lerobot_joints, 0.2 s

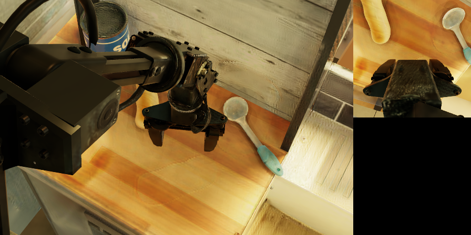R joints 3 20 28 1 43 -26, 294 15 49, 0 1 -100, 48 -88 -1, 56. Camera 30 -159 645, 41 29 -87, 57 -82 0
{"j1.pos": 3.3, "j2.pos": 20.2, "j3.pos": 28.2, "j4.pos": 1.0, "j5.pos": 42.6, "j6.pos": -25.9, "grip.pos": 100}

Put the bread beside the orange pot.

{"j1.pos": 7.8, "j2.pos": 19.4, "j3.pos": 25.2, "j4.pos": 1.3, "j5.pos": 46.6, "j6.pos": -23.3, "grip.pos": 100}
